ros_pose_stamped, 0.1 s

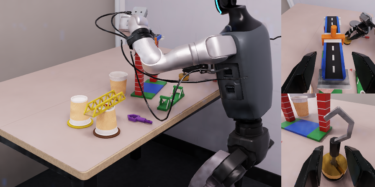R 300 -200 51, 72 67 -18, 68 -74 0, 33. L 335 32 224, 23 -88 -42, -97 -26 2, 56. Camera -489 1169 564, 55 -75 -37, -80 -60 1
right_pose: {position: {x: 0.3002, y: -0.2000, z: 0.0512}, orientation: {x: -0.714, y: -0.279, z: -0.598, w: 0.233}}
right_gripper: {position: 0.0329}
left_pose: {position: {x: 0.3351, y: 0.0317, z: 0.2236}, orientation: {x: 0.671, y: -0.508, z: 0.424, w: 0.333}}
left_gripper: {position: 0.0559}

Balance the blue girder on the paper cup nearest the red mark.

right_gripper: {position: 0.0343}
left_pose: {position: {x: 0.3369, y: 0.0256, z: 0.2127}, orientation: {x: 0.672, y: -0.511, z: 0.423, w: 0.328}}
left_gripper: {position: 0.0569}
